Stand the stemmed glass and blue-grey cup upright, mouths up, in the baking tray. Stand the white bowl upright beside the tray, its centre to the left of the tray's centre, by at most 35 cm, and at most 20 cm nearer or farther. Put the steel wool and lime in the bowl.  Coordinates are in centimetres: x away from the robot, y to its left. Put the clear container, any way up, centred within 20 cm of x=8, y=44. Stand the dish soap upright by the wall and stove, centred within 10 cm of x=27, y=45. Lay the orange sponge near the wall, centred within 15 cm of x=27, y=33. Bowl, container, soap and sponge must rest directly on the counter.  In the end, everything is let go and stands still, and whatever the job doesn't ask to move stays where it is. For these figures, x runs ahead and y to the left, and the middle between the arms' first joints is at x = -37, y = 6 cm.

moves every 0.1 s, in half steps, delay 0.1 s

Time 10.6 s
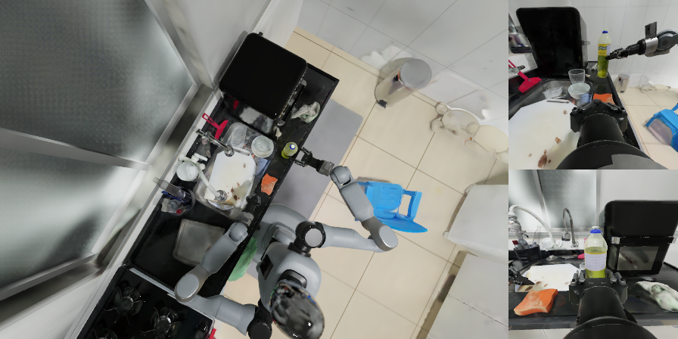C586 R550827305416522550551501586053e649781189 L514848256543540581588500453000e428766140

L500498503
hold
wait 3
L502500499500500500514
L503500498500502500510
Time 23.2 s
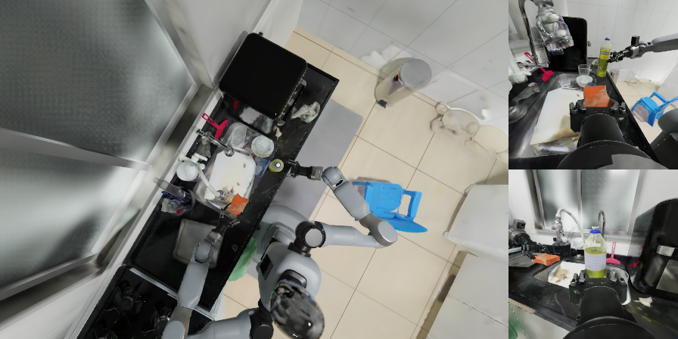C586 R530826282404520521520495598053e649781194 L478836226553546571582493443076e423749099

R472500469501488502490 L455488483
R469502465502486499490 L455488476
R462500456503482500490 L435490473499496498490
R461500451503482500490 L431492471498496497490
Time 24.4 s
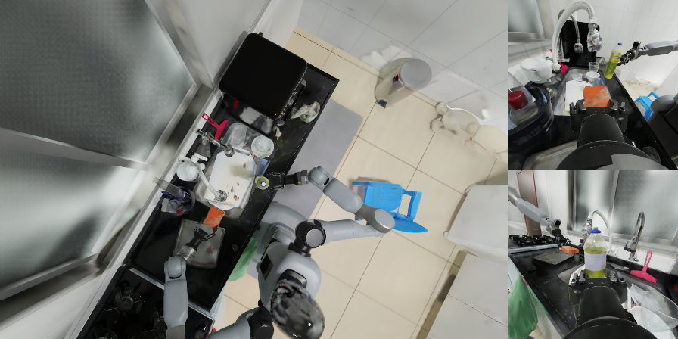C586 R510825260402519492489489599053e649784209 L447832210553547571583488446076e427749081

R457496449501480502490 L426494470499492498490
R472500466501488502490 L448496481
R471502467500492500490 L447496479499496498490
R463502463499492498490 L441492474498498497490
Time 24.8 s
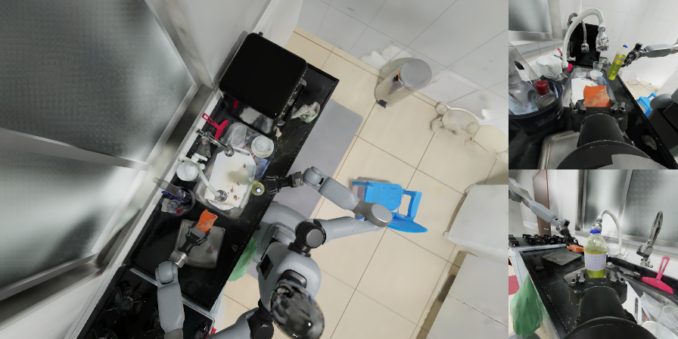C586 R503825253403519483480488597053e647786215 L437831205552547572585486449076e427749078

R455500453499488498490 L425494469496494498490
R471500467499492498490 L447498479497494500490
R471500467497494500490 L447498479e500512490
R461502464496494498490 L441494471499496498490e500514493
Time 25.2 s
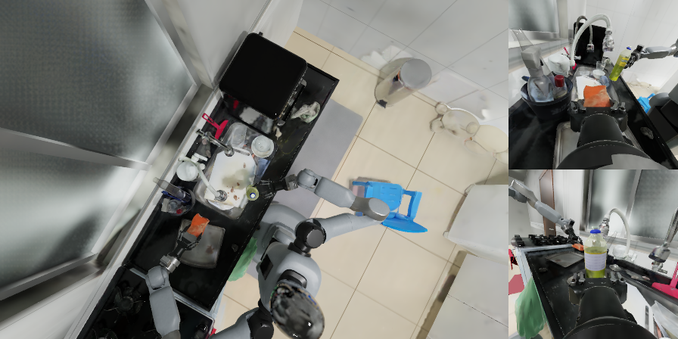C586 R496825246405519477475489596053e646787221 L426830199551547572585483450076e428750077

R454500455496492498490 L425494469498492497490
R471500467499494498490 L448494481
R471500467499494498490 L448496481
R461502464498494497490 L441496474498498497490
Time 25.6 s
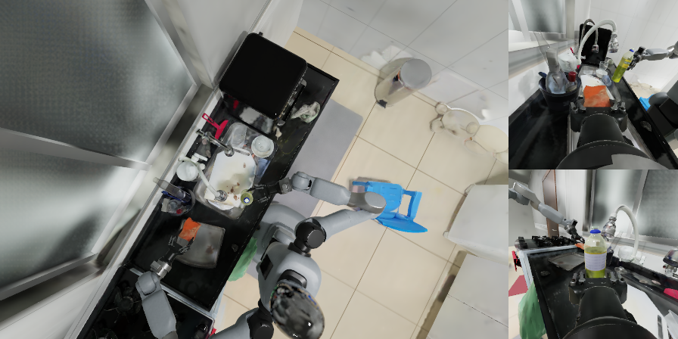C586 R489825240406520474472491595053e643788229 L415828194550547573586481453076e427751076

R454500452497492500490 L425494469498494497490
R469500465497494500490e481514534 L446496481497494500490
R476502468496494498490e483512530 L454498485
R470500470 L454498482500496500490
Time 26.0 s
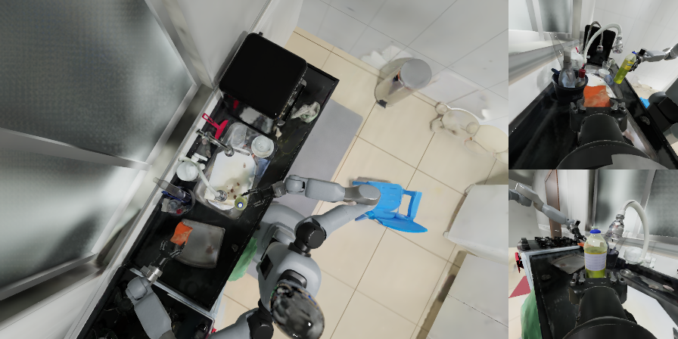C586 R482825233407521470468492595053e639790239 L405828189550547573587479455076e427753078

R465500463499494498490 L444510485501492502490
R466500461499492498490 L446520488501490504490
R462500459497492500490 L449536495503488508490
R458500457496492498490 L446546501506486511490
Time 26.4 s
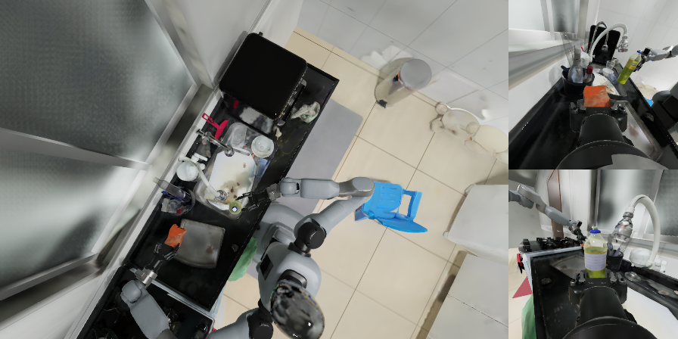C586 R474825227408521467465494594053e632789249 L395831186545548575589481459076e426755080

R457500455498492497490 L449554498506484511490
R472502469499494498490 L464532499503490508490
R475502466499492498490 L464532499505490506490
R464502465499494498490 L452542503506486511490
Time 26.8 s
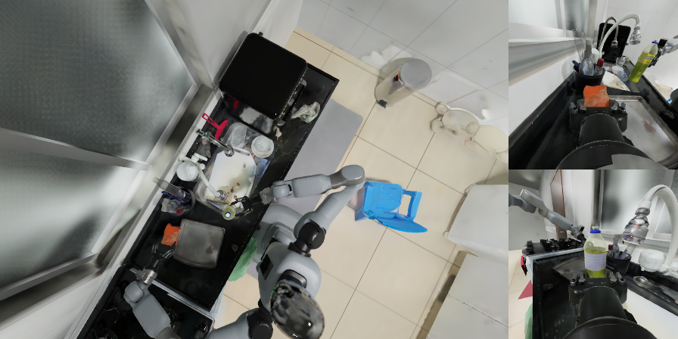C586 R467825220409521463462497592053e621786263 L386839186535548581594488467076e425760080

R459504461500492497490e451560521 L448558497504484509490
R470502473e483584490 L466536498503490508490
R467488475497496502490 L469530498503492508490
R469498475 L466530501503490508490
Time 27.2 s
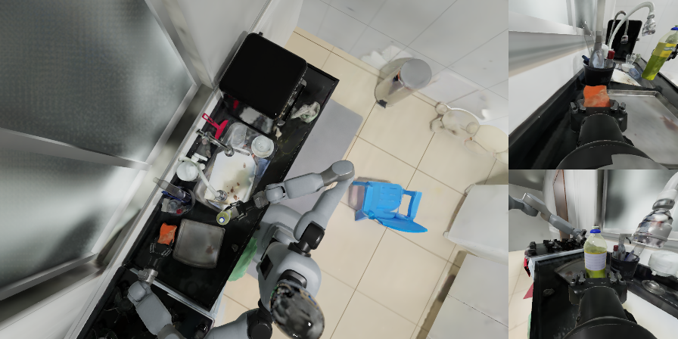C586 R460826213411522459458498591053e612793268 L378848186525547585597495475076e424764081

R477496482 L476528498501492504490
R480498483498498501490 L481520502502496503490
R477502482497496500490 L480520503502496503490e494506522
R476500481 L480524500502496503490e494504522
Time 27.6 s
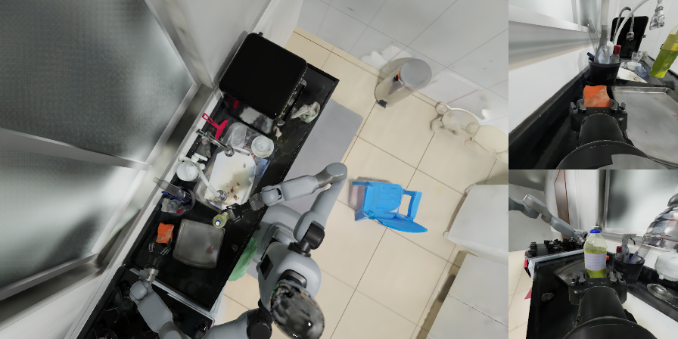C586 R455826209412522458456499590053e608804266 L373853186520546587598498479076e424767082

R479500485 L485520496
R485500486500498500490 L489518498
R487500490 L493516500
R488502491499498498490 L493512500
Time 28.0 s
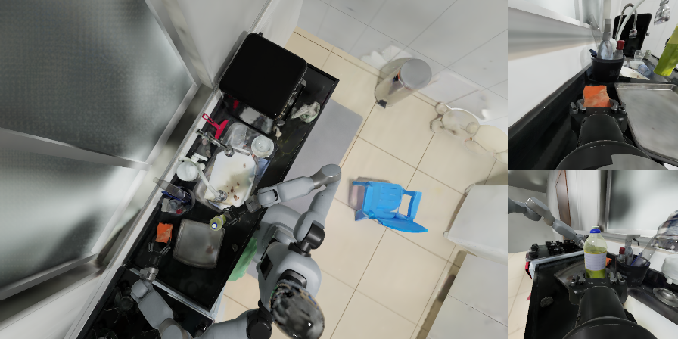C586 R451825206413522456455500589053e603811265 L371857186518546587598499480076e423769086

R491502492 L493506500e498494514
R491502492 L494506502e496492515
R490502490 L497510500
R494502495 L496506498498498501527
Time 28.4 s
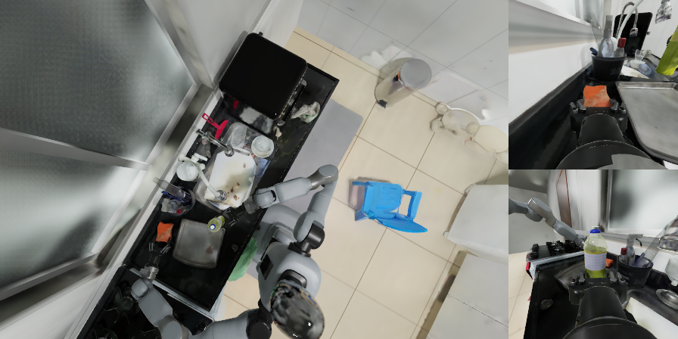C586 R449825204413522455454501589053e601814264 L370859186518545587598499480076e423770089

L496504498498498501527
L500500500500500500523
L500500500500500500507
hold
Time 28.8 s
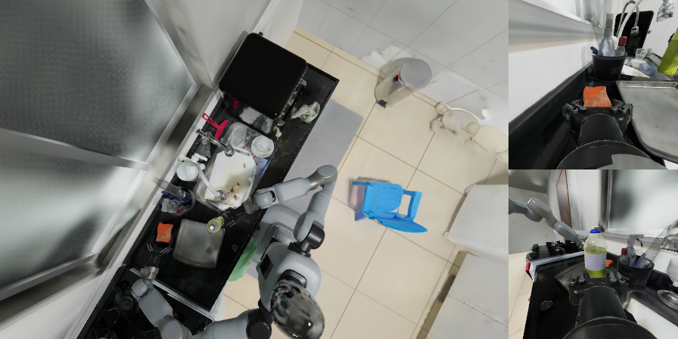C586 R449825204413522455454501589053e600815264 L370859186517546587598500481101e423769089

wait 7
L498488491
L495476484
L500454473
L511442467502502499500
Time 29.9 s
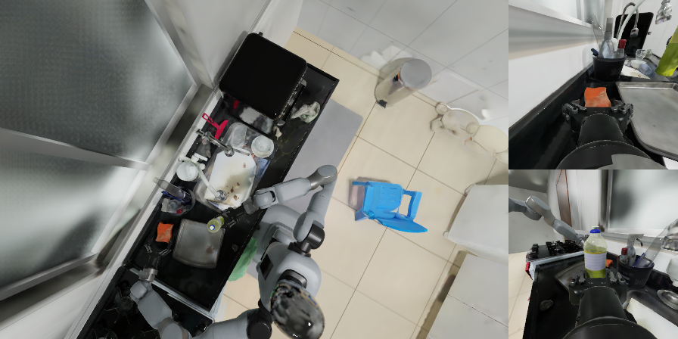C586 R449826204413522455454501589053e600816264 L369856184517546587598500481101e423767086

L528440474504502499500
L545448484504502499500
L571444492508504497500
L588436494509506496500
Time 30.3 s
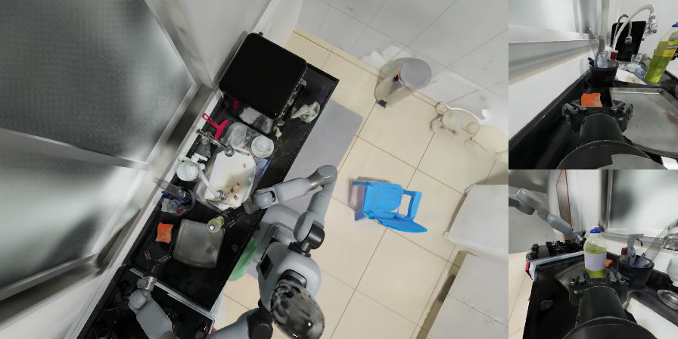C586 R449826204413522455454501589053e600816264 L375844178517544588598501481101e427759075

L596436496509504496500
L597436500510504497500
L593452508508504497500
L582464514
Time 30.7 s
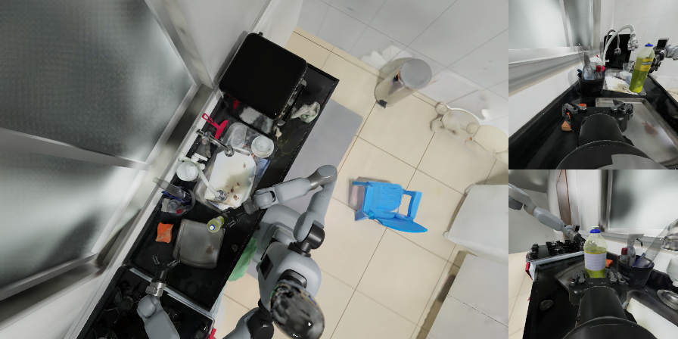C586 R449826204413522455454501589053e600816264 L392832177519538590598500479101e435753060

L565474514
L562474514
L568474514502500499500
L562476514
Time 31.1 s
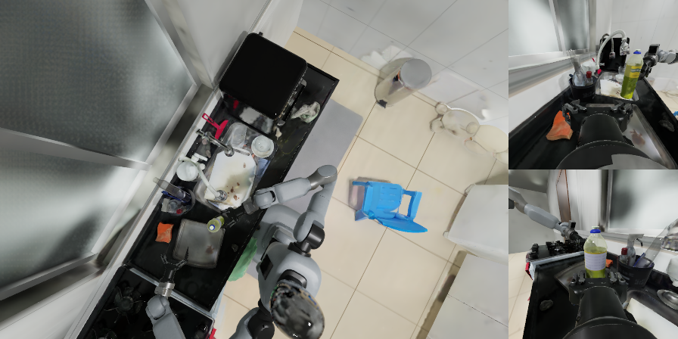C586 R449826204413522455454501589054e600816264 L404826179519538591598500479101e441752051

L565476514503500498500
L567474513
L564476512
L564474515503500500500
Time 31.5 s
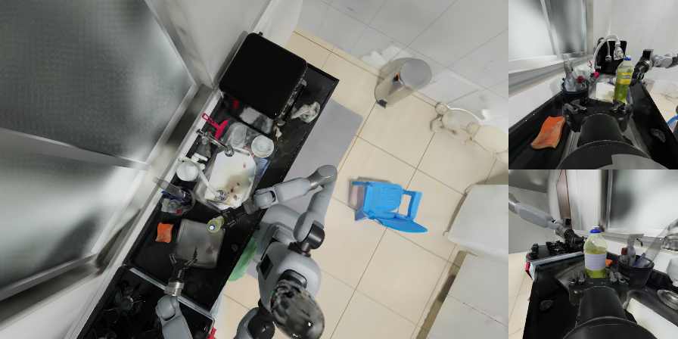C586 R449826204413522455454501589054e600816264 L416822181519536591598499480101e448755044

L568474514
L566476511
L562474514504502499500
L565474514
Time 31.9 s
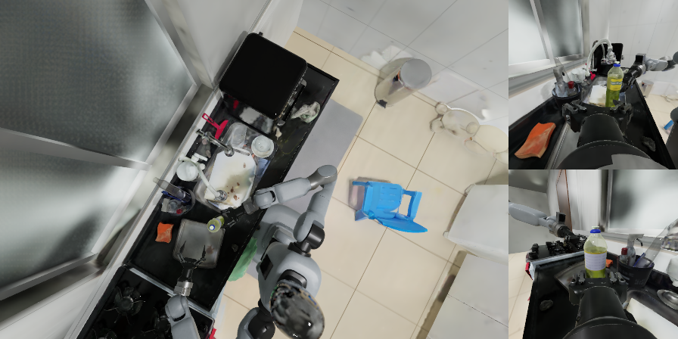C586 R449826204413522455454501589054e600816264 L428817184518535592598500481101e453759038

L561476512
L562472514503500500500
L565470514
L562474514
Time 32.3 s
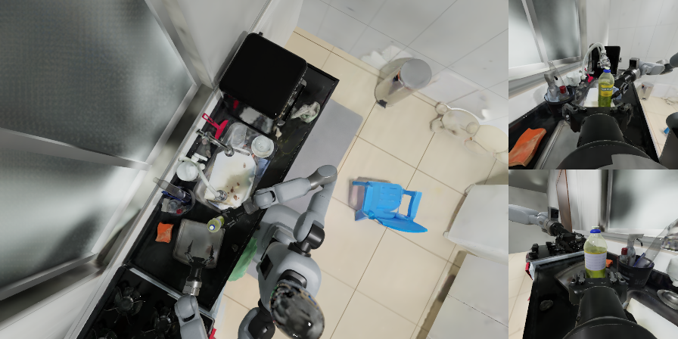C586 R449826204413522455454501589054e600816264 L439813186517534592598500482101e458764034

L549482519
L542488526502500499500
L535500537
L525512544
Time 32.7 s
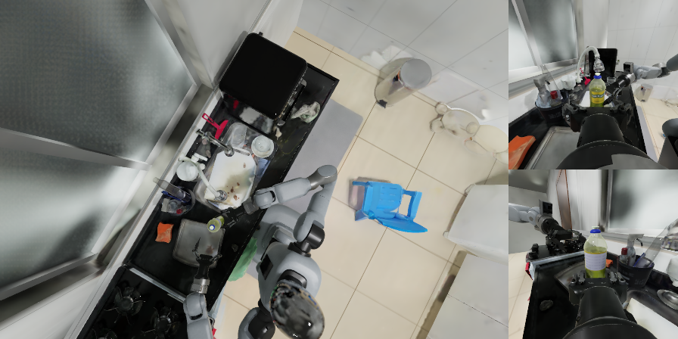C586 R449826204413522455454501589054e600816264 L448810191516533593598500483101e457763035

L512512526
L509512523
L505512531
L504512529
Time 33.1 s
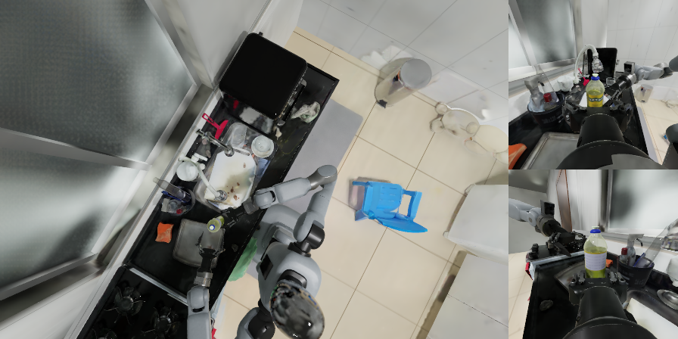C586 R449826204413522455454501589054e600816264 L451812198517533593598499482101e449755042

L500508517
L501506514
L499504516
L501504514
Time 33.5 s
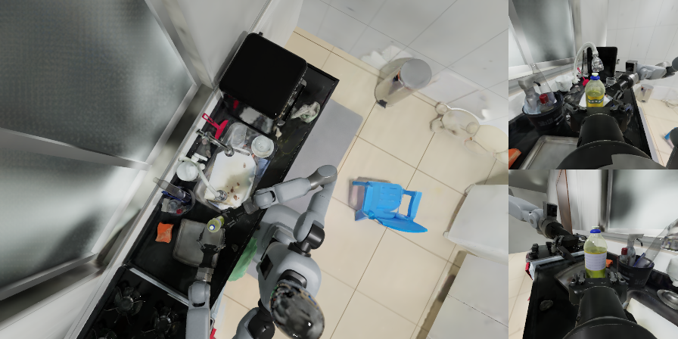C586 R449826204413522455454501589054e600816264 L452814202517533593598499482101e444751048

L499504516
L501504514
L500504513
L498504511
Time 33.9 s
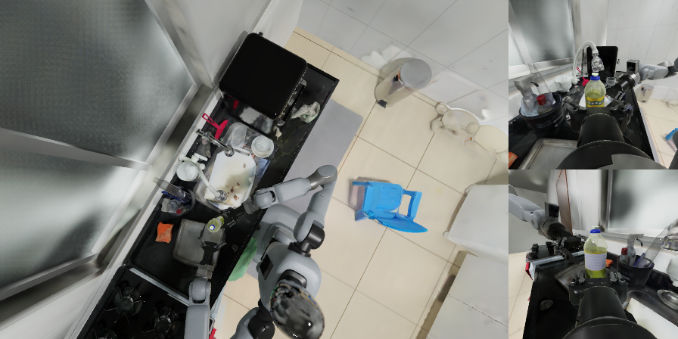C586 R449826204413522455454501589054e600816264 L453815204517533593598499482101e441749052

L498502507501498502460
L497500502501498502460
L503498500500500500460
L503498500500502500460
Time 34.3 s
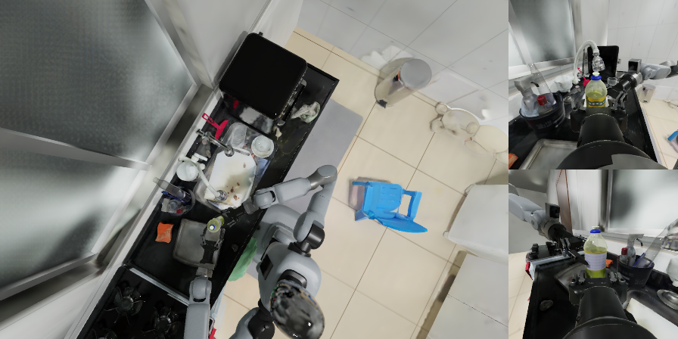C586 R449826204413522455454501589054e600816264 L452815205516533593599500483066e440749054

L503498500500502500460
L504498499500502500460
L503498500500500500460
L503498500500500500460
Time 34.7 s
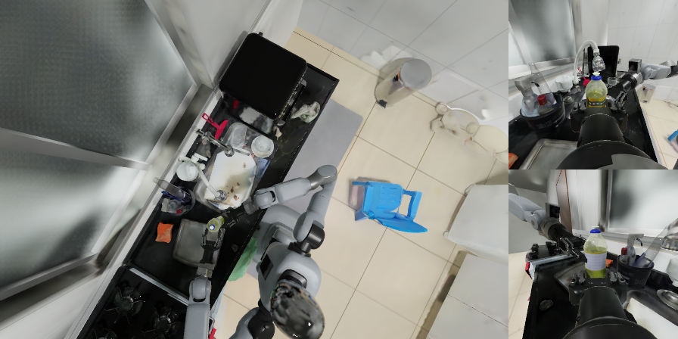C586 R449826204413522455454501589054e600816264 L452815205516533593599500483054e440749054

L503498500500500500460
hold
hold
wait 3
R500500500500498500540
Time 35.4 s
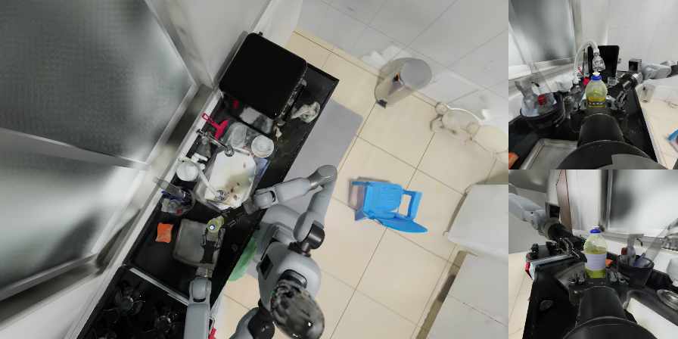C586 R449826204413522455454501589054e600816264 L452815205516534593599500483053e440749054

R500500500500498500540
R500502500500500500540
R501506502500500497523 L494500502
R501506502499500498509 L494500502
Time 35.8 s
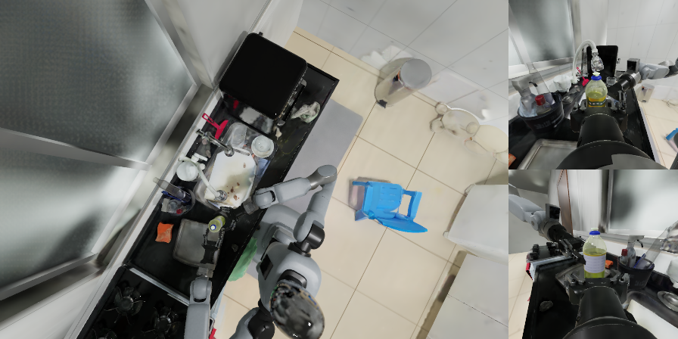C586 R449825204413521455454501589095e600816264 L453815205517534593598500482053e440749054

L494498502
L496498501
hold
hold
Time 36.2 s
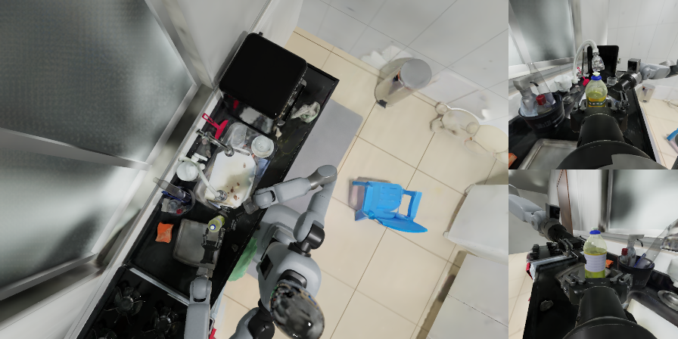C586 R449825204413521455454501589100e600815264 L453815205516534593598500483053e440748054

R505498504
R512496506
R526492511
R534490515
R542490519 L494498495
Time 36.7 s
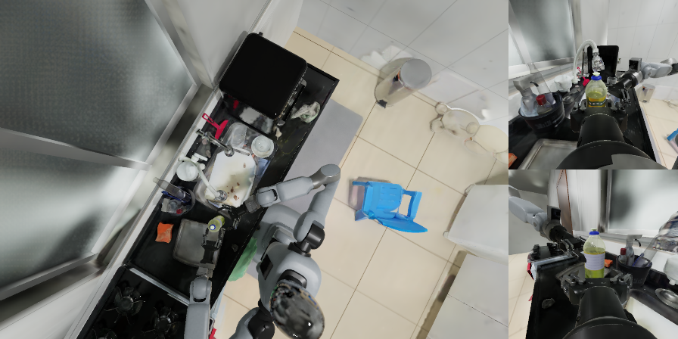C586 R452824206413521455454501589100e604810265 L453815205516534593599500483053e441749053

R545488521 L487496490
R546494525500502497500 L475496479
R543498528499504496500 L463494470
R543508535495510494500 L446492468
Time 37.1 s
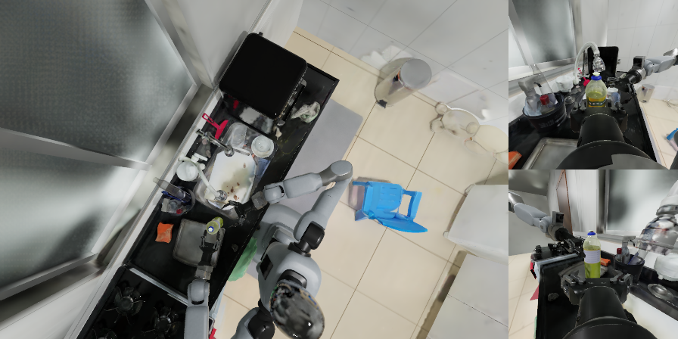C586 R461822211413521456455502590100e613793268 L450814203517533593598500482053e443750050

R544514539493514490500 L436492468
R549518543489518488500e596560401 L428492466
R533508535492516493500e572558416 L451496477
R526502535492514496500 L451496477
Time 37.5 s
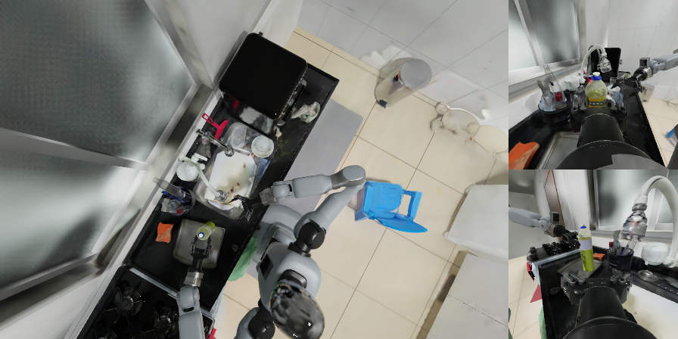C586 R469824220410524463464509593100e624786260 L438811196516533593598500482053e448753044

R535506541490514493500 L446494471
R541510552488520491500 L426492468499496498490
R528506534494514495500 L449496478
R528506531494512495500 L451492477
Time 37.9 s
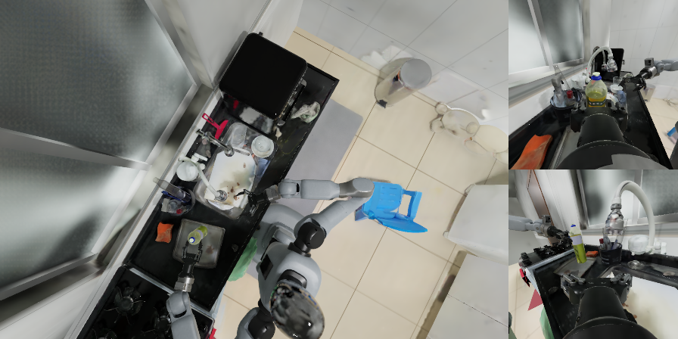C586 R476826228408527471475517595100e634791245 L428810191516533593599500483053e450755042

R535508541490516493500 L446490471
R540510550488520491500 L426486468500494500490
R527506533494512495500 L449490478
R528506531494512495500 L452490479
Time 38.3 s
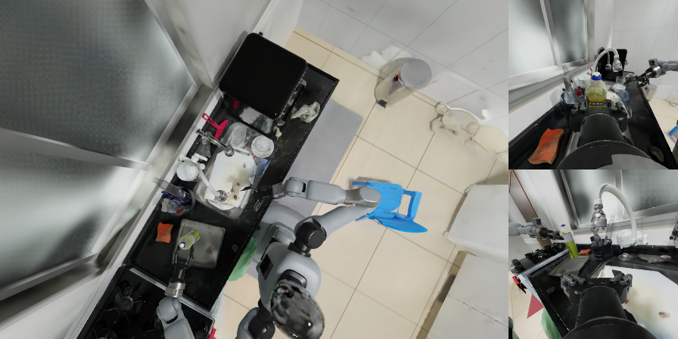C586 R483828236407530479486524596100e640792233 L417808186515533593599500484053e450755041

R537510543491516492500 L444490472
R542512553490520490500 L426486468
R529508536492514493500 L449492478
R524508529494512495500 L457500482499494498490
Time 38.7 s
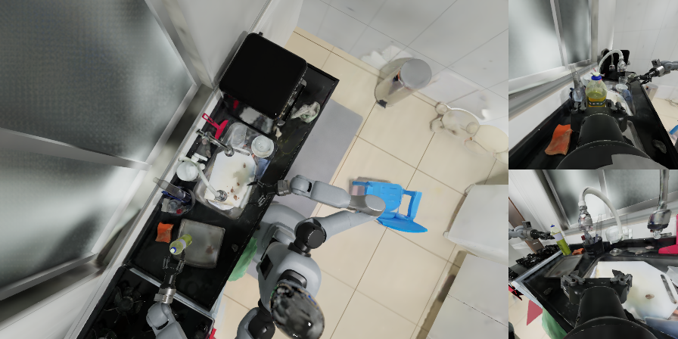C586 R490829244407534487498530595100e644791224 L407806180515533593599500484053e450755042

R528508534492512493500 L459504478499492498490
R534510542494514492500 L448508474500488500490
R532510543495516494500e512470479 L447514472499486498490
R533512548500518493500e511464482 L443520470499482498490
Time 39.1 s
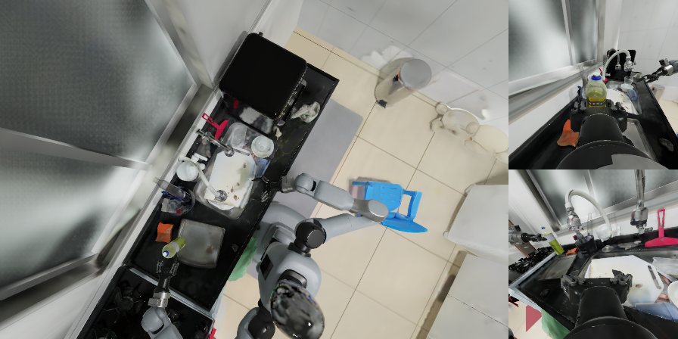C586 R496831251407537494508535593100e646789219 L398806176509533594600500490053e450755041

R535516554506518491500 L438524466499480498490
R533514558506518491500 L437526465499480498490
R523510538504512495500 L458518477499488498490
R521508539505512494500e506474495 L458516477500488497490
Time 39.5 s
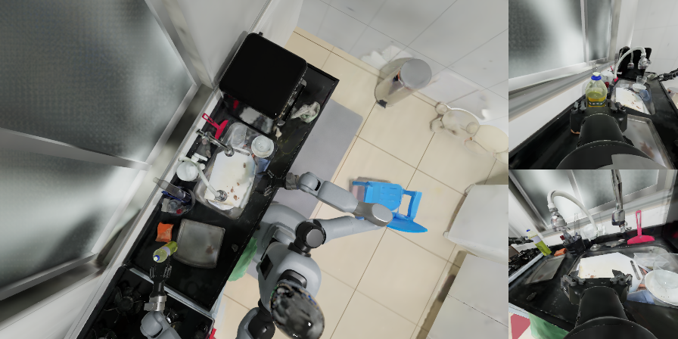C586 R502834261410543506521532592100e648785215 L386810170497534594600500503053e452758039

R528512551508516491500e506468495 L447518472502484499490
R532514556510518490500 L434524464500478500490
R522510536505512494500 L459516475499486498490
R522510536505512494500 L462514479499488498490
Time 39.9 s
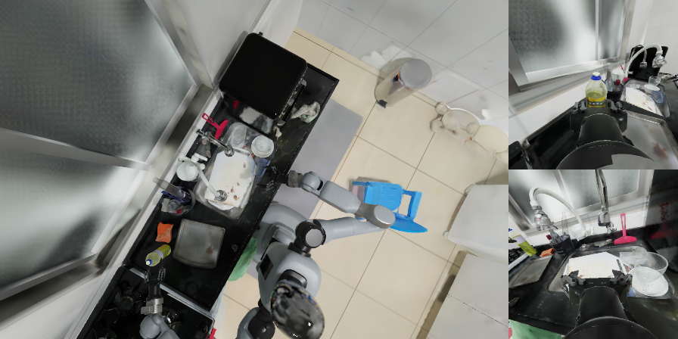C586 R507836271413547518532526591100e649781213 L376813164486533593599500514053e452759039

R528514551508516491500e502482499 L448518474499484498490
R533514558508518491500e503478500 L434524464499480498490
R521510535506512495500 L459516478500488500490
R519508536506512495500 L461516477500488500490
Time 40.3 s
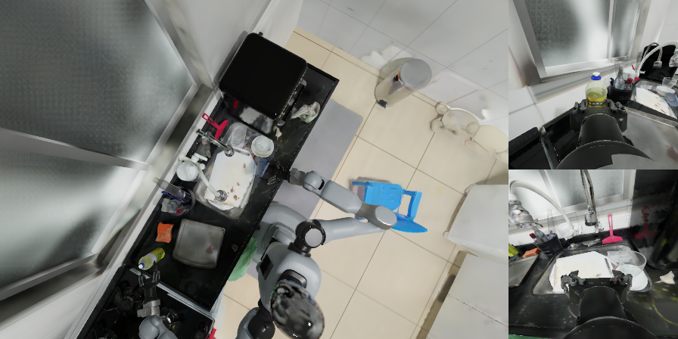C586 R513838281418550529543519588100e649779213 L366816159476533591597500525053e451759039

R527512547507516492500 L448518474500484497490
R532514556508518491500e499492508 L434524464499480498490
R520508537505512494500e501486512 L458516477500486500490
R517508530504510495500 L468514481500490500490
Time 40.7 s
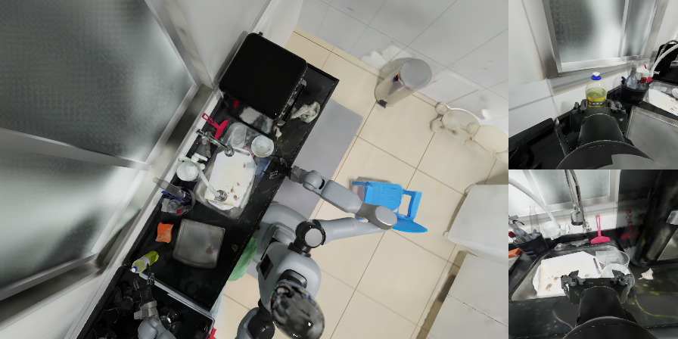C586 R518840290425552541553512584100e649779213 L355820154466533588593500535053e450758041

R521508539505512494500 L467516482499490498490
R523510541505512494500 L468520484499490498490
R518510534506512495500 L480520490
R515508526505510496500e498492514 L491518494
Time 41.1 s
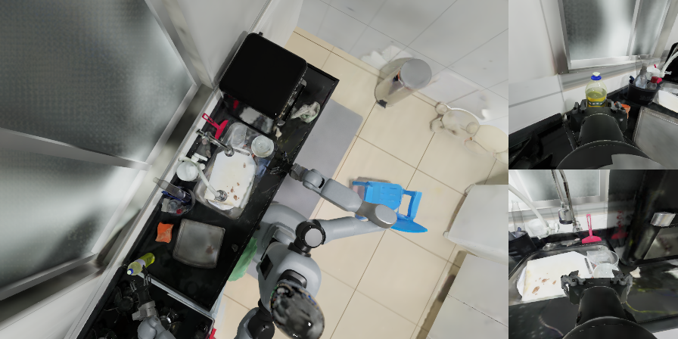C586 R523841298431553549561506579100e649778215 L349822151461533586591500541054e449758042

R510506520503506498500e499486516 L494514495
R510506517502504496500 L496512498
R509504516502504496500 L499512498
R508504514503504498500 L499510498
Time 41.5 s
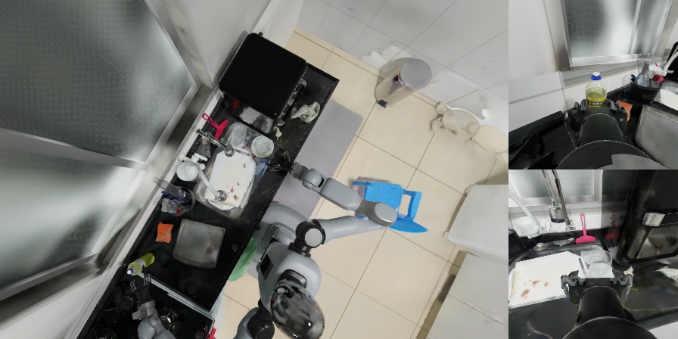C586 R525842302434554553564503576100e649777216 L348825150461533586591500542054e447758043

R507504512502504499500 L500508500
R506504511502504499500 L498508501
R506504511502504499500 L497508500
R503504508 L499508498
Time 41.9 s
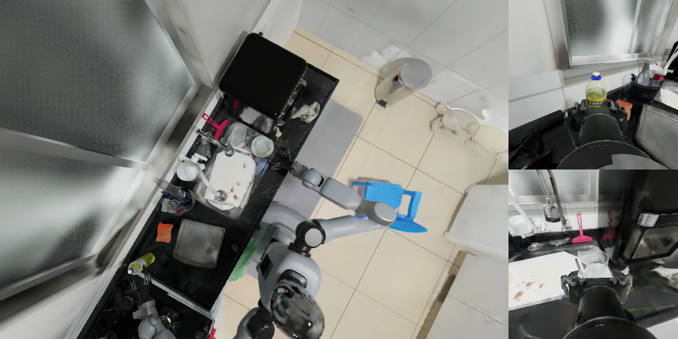C586 R527843304437553556567501574100e648777217 L348826150461533586591500542054e447758044

R501502504 L499504498
hold
L500504500499498498540
L500504500499498498540
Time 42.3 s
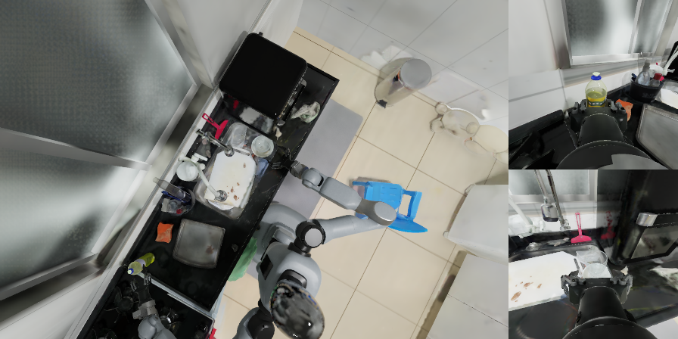C586 R527843305437553556567501574100e648778217 L348826150460533586591500542056e446758044

L503506500499500498540
L504510499499500498524
L503508498499500498510
L502506499
